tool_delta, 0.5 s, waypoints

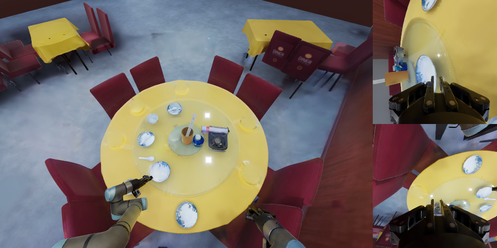R 330 818 39, 2 89 46, -100 0 5, 19. L -279 1163 258, 61 65 45, -52 76 -39, 18. Camera 1224, 0 83 55, 100 0 0

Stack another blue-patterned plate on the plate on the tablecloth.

R500500500500500500501 L499500508500500500501
